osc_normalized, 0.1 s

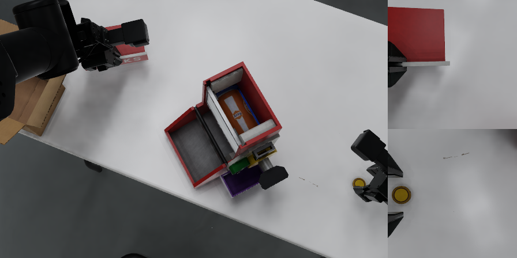R 512 -220 53, 5 21 -98, 97 -24 0, 48. L 524 412 89, 27 -12 -96, -80 -58 -15, 6. Camera 217 66 1075, 23 11 -97, 42 -91 0

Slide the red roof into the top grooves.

[0.000, 0.000, 0.000, 0.000, 0.000, 0.000, 0.11, 0.000, 0.000, 0.000, 0.000, 0.000, 0.000, 1.00]
